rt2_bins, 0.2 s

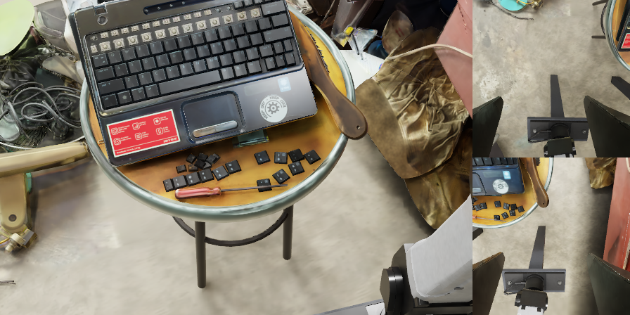R 267 -276 311, 44 -1 -90, -1 -100 1, 87. L 277 280 317, 48 2 -88, 3 -100 0, 87. Camera -120 4 713, 48 -12 -87, -23 -97 0

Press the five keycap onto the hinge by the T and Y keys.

0 128 135 125 125 130 139 118 128 128 128 128 128 128 0
